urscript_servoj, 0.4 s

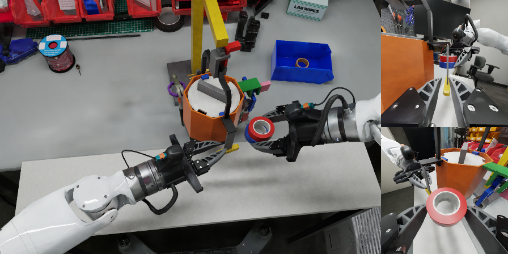R joints 6 -9 7 -107 67 38 58, 407 -130 200, 22 78 -58, 93 -34 -11, 58. L joints -10 -17 30 -128 -84 -15 -15, 382 -45 185, 37 -93 -5, -92 -37 9, 14. Camera 94 51 899, 44 -4 -90, -8 -100 0
servoj([0.1013, -0.1604, 0.1168, -1.8737, 1.1762, 0.6686, 1.0083]) # right
rq_move(63) # right
servoj([-0.1736, -0.2999, 0.5293, -2.2293, -1.4679, -0.2645, -0.2550]) # left
rq_move(208) # left

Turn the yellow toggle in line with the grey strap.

servoj([0.1156, -0.1866, 0.1304, -1.8804, 1.1988, 0.7010, 0.9817]) # right
rq_move(197) # right
servoj([-0.1795, -0.2621, 0.5339, -2.2544, -1.4510, -0.2605, -0.2484]) # left
rq_move(207) # left
